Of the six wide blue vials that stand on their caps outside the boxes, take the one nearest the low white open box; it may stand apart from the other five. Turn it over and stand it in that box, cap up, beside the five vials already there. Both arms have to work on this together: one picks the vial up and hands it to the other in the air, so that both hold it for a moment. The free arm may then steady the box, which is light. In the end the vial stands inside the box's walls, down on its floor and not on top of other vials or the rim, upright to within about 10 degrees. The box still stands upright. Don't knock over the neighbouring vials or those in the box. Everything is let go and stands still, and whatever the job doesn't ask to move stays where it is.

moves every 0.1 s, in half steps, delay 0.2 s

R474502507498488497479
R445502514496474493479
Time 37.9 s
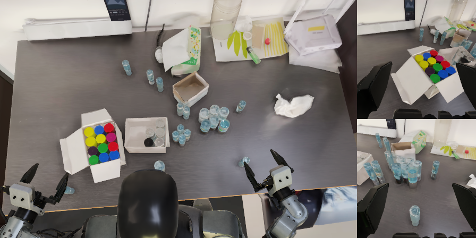C572 R557719288461527588592503540082e549718216 L418701278530528591595497469082e421718221

R406506520494456487487
R383510521493446485500
R369518515490440485500
R368524509489440483500
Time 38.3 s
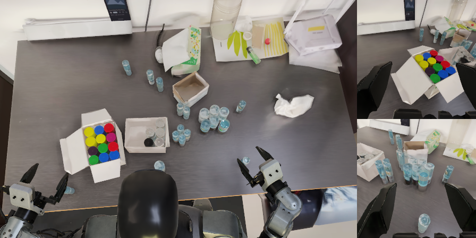C572 R547719290448530580583499555061e552718219 L418701278530528591595497469082e421718221

R369530499487440484500
R369534492487440484500
R372540485487442484500
R374544479487442484500e526488588
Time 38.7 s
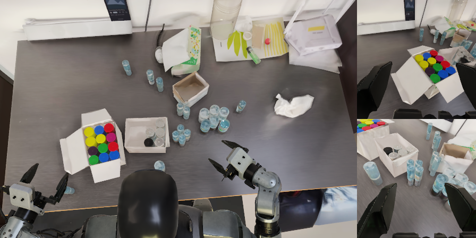C572 R523722292424541551554495584061e559717230 L418701278530528591595497469082e421718221

R382548472487446484500e515488590
R390548466487448487500
R403546465486456490500
R422544467489462486500
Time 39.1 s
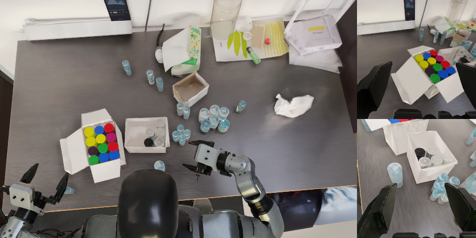C572 R502728289416550521522495597061e561715246 L418701278530528591595497469082e421718221

R443536475492472488500
R455530479493478490500
R476520489497490495500
R491508497
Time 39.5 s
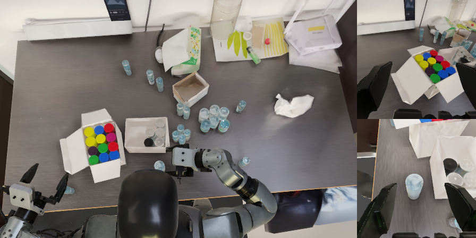C572 R492733285417555504503499600061e559716256 L418701278530528591595497469082e421718221

hold
R498498504
R498498504
R498498504
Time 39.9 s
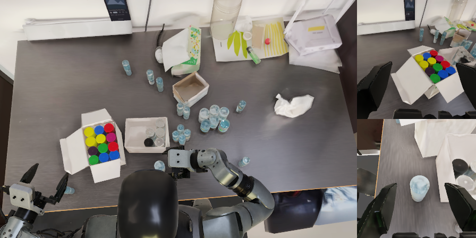C572 R490735284418557500501501600061e557717258 L418701278530528591595497469082e421718221

R499496503
hold
hold
hold
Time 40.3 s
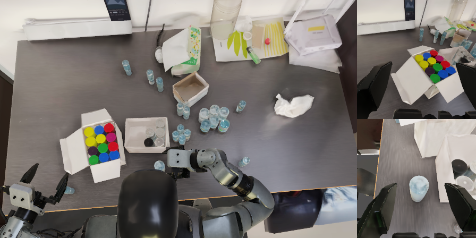C572 R490735284418557500501500600061e557717258 L418701278530528591595497469082e421718221

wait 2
R486526500
R471552500
R470566498
R478566495
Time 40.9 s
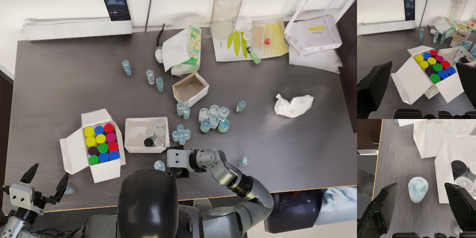C572 R487738285417556501501499600061e556718258 L418701278530528591595497469082e421718221

R488552496
R492538495
R497524495
R497514495
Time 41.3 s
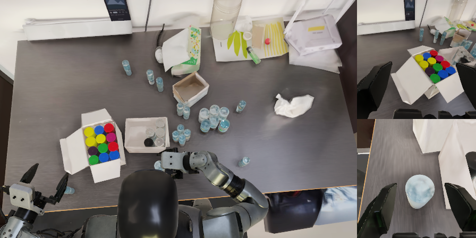C572 R485747285418557501501499600061e554720256 L418701278530528591595497469082e421718221

R497508495497498499460
R497504495498498501460
R498502494498498501473
R498502494498498501490
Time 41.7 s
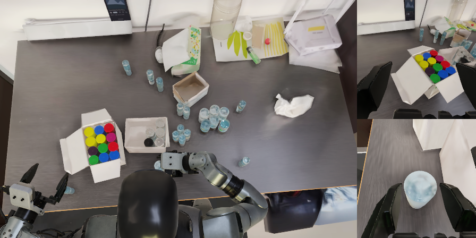C572 R484749285418557501501499600040e553721256 L418701278530528591595497469082e421718221

R500502496497498499490
R500502496497498499490
R500504496
R501502497
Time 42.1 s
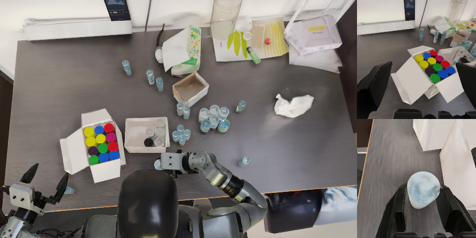C572 R484749285418557501501499600031e553721256 L418701278530528591595497469082e421718221

hold
hold
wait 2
R501480497 L510498508501506494478
R502460499 L520496516503514491478
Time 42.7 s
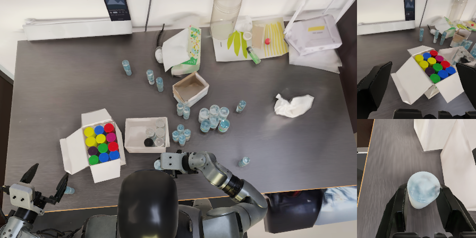C572 R484749285418557500500499600031e553721257 L418701278530528591595497469082e421718222

R499416503502500503490 L536494527505524482488
R496382512504502507490 L546494535505530478500
R495364525499502517490 L553494537505532475500e493504530
R496362534493504526490 L552496536504534476500e496504527
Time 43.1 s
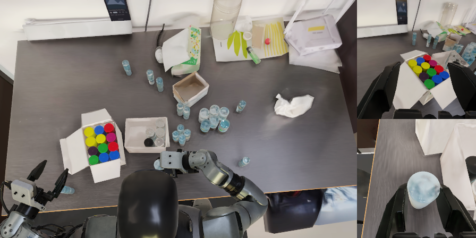C572 R484741284418557499500501600031e553720260 L422699281540522589592491461060e420719225

R494366554490506540490 L556494535506536477500
R492372565487508549490 L554490536509536477500
R492388572485508555490 L554492536506534477500
R492398572486508559490 L552494536505534475500
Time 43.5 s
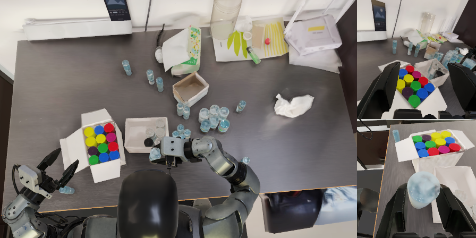C572 R482718290410543497500506600031e548717269 L430698288558512580581480444060e420720232

R494412568488508558490 L552494536506534477500e504506528
R496418564488508558490 L552494536506536477500e504504524
R497426559488508558490 L555488534508536476500
R499432553489508560490 L554486536511534476500
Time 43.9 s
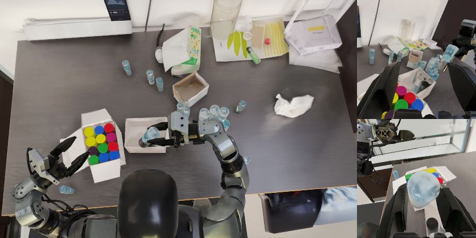C572 R479702302400507498500519598031e540719273 L440697295575498566562471428060e421723240

R500440548490508559490 L553488535510534475500
R501444542491508556490 L552490536508534476500
R502452532491506556490 L550492537509534477500
R503458527489506557490 L550492537509534477500
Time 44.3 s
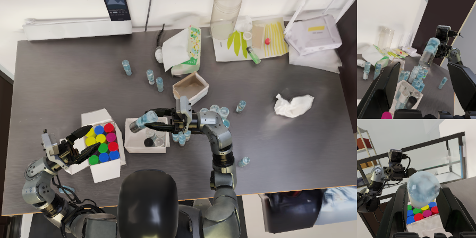C572 R478694309403477503496528596031e533721273 L448695300584483551544467416060e423724246

R505466516490506551490 L544494531509530480500
R505474508493506545490 L541492526508526483500
R504480500496506534490 L532494520507520488500
R502482496498504527490 L526492514506516491500
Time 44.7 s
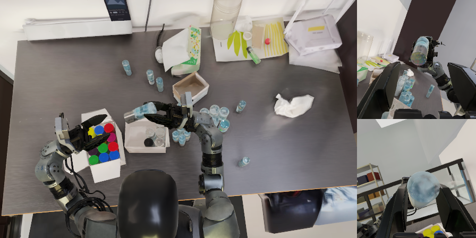C572 R477689313416446510489535593031e524725269 L456694307589468532521466408060e427725255

R502484496503502515490 L514492507505508497500
R501484497505502508490 L508492502506504498500
R500488496 L504490500504502500500
R498488494 L505490497506502501500
